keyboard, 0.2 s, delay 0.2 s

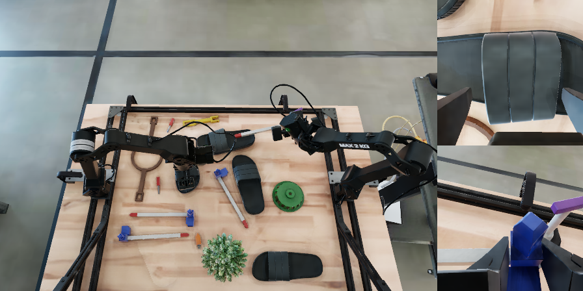R 285 953 551, -6 62 78, 97 -13 18, 22. L -127 981 373, -4 98 19, 18 19 -96, 76. Camera 1054, 0 90 43, 100 0 0

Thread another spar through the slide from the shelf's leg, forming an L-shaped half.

R> x22 L> d2 r2 s17 k1 e11 j2 x30
